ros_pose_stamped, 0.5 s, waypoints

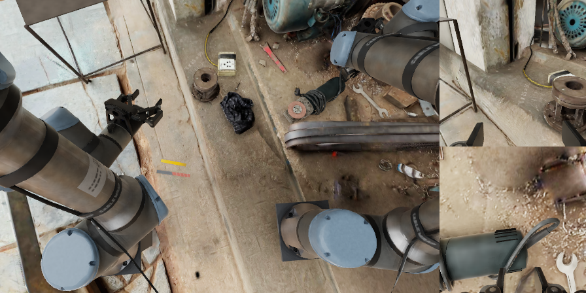R 488 -508 164, 3 -1 -100, 38 -93 2, 33. L 450 174 158, 83 -42 -37, -45 -89 0, 81. Camera 78 -3 909, 24 -5 -97, -7 -100 4
right_pose: {position: {x: 0.4877, y: -0.5079, z: 0.1639}, orientation: {x: 0.981, y: 0.192, z: 0.015, w: 0.007}}
right_gripper: {position: 0.0335}
left_pose: {position: {x: 0.4498, y: 0.1735, z: 0.1577}, orientation: {x: 0.806, y: -0.192, z: 0.544, w: 0.129}}
left_gripper: {position: 0.0810}

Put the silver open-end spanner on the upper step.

right_pose: {position: {x: 0.4571, y: -0.6280, z: 0.1158}, orientation: {x: 0.952, y: 0.306, z: -0.002, w: 0.002}}
right_gripper: {position: 0.0351}
left_pose: {position: {x: 0.4496, y: 0.1734, z: 0.1578}, orientation: {x: 0.806, y: -0.192, z: 0.545, w: 0.128}}
left_gripper: {position: 0.0809}
